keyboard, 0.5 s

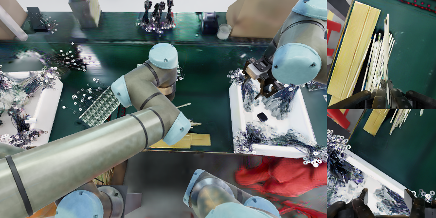R 315 529 339, 1 100 0, -47 0 88, 64. L -8 638 316, 0 100 0, -29 0 96, 5. Camera 761, -2 90 44, 100 2 0

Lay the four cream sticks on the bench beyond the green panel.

L> a11 r24 w5 x5
